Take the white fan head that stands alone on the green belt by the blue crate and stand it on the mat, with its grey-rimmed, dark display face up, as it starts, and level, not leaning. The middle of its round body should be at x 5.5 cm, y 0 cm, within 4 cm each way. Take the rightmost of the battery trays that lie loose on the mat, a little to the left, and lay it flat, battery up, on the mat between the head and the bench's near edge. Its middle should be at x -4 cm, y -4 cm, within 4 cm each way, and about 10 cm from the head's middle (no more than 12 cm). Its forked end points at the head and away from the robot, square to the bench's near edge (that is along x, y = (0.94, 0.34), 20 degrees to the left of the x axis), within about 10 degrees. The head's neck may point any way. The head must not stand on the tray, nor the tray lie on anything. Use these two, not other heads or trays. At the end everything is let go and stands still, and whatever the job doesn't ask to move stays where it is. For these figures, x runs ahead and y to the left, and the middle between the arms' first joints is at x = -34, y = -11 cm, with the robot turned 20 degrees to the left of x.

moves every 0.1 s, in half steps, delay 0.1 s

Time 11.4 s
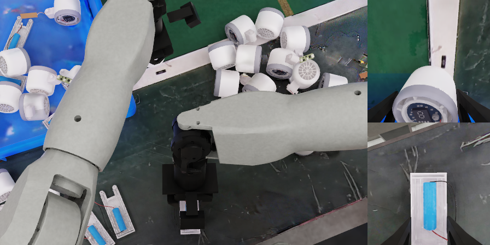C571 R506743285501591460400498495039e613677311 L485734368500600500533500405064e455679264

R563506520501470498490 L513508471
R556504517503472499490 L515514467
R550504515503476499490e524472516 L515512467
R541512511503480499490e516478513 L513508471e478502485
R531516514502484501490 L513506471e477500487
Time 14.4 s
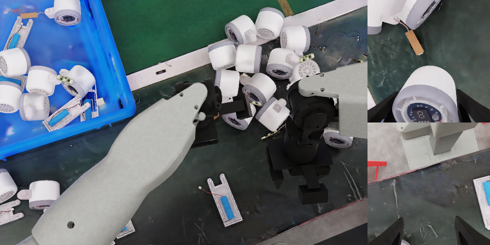C571 R555727294504591460400501492057e657650307 L509735324500599514518513402064e439689235

R522494504500506500500 L529514442507510498490e520536437
R519496501 L525516452505508498490
R513498501500504500500 L521526463
R509496499 L506530483
R509498499 L502526494e534528468
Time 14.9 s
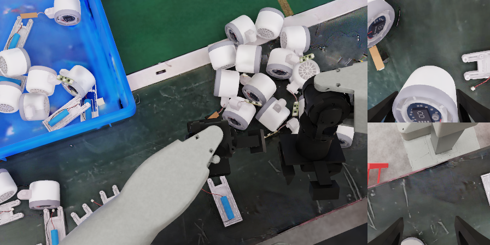C571 R559726295502592460400500496057e661647304 L515739313501598518512518402064e441695223

R508498501 L502522494e540530464
R506500500 L513526488498502499490
R504500500498502499500 L524528477495504496490
R504498500 L511520489e530520473
R504498500 L503518497e535522471
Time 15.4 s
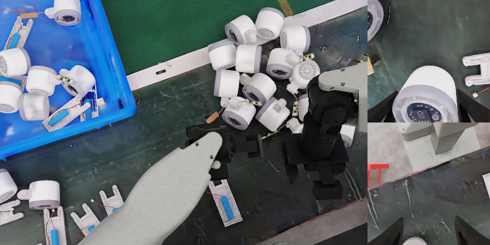C571 R560726295502591459400500497057e663646304 L513743313500598519511519402064e446699218

R506500502 L509518493
L517516485
L509506493
L504502500
L504502500
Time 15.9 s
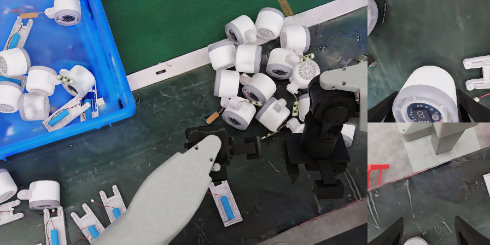C571 R561726295502591459400501497057e663646303 L514745312500598519511519402064e449701215

L505502498
L503502499
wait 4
L500502500
L500504500
L501504498500502500527
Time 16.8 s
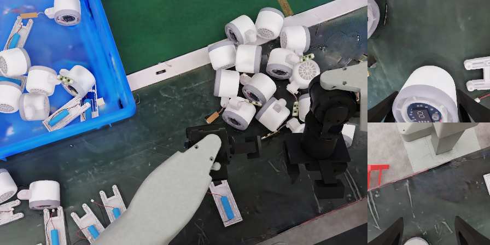C571 R561726295502591459400501497057e663646303 L514745312500598519511519402064e450702215

L501504498500502500527e526514482
L502482494500500500524e524514482
L508468486500500500505
L512440479505502491500
L501416485516500487500
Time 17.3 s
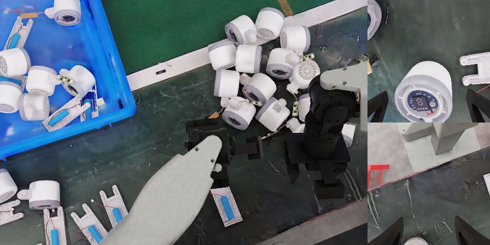C571 R561726295502591459400501497057e663646303 L515741311502598519510519402089e452703212

L492416486518498488500e496506454
L493432478513500488500e507510449
L505470476505500491500
L511496483
L502504494
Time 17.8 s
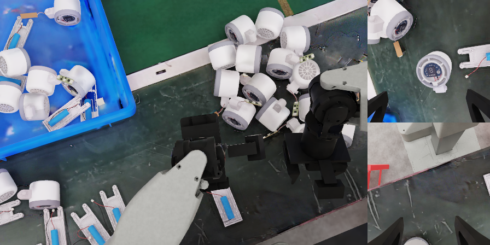C571 R561726295502591459400501497057e663646303 L514724309511595531513529405089e452704205

hold
hold
hold
hold
hold
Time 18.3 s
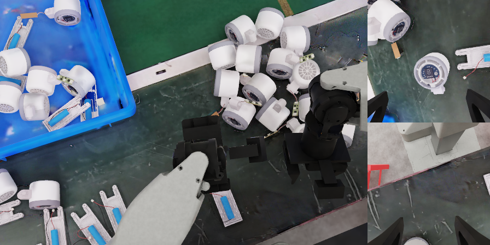C571 R561726295502591459400501497057e663646303 L515724309511595531513529405089e452704205

hold
hold
hold
hold
hold
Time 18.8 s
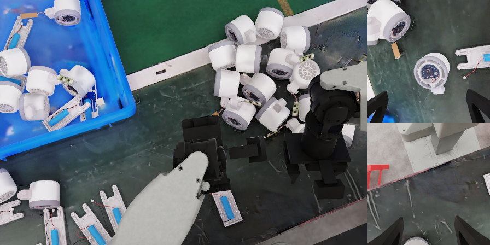C571 R561726295502591459400501497057e663646303 L515724309511595531513529405089e452704205

hold
hold
hold
hold
hold
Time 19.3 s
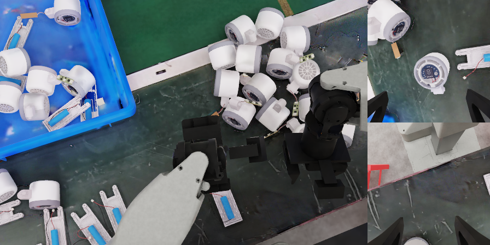C571 R561726295502591459400501497057e663646303 L515724309511595531513529405089e452704205

done
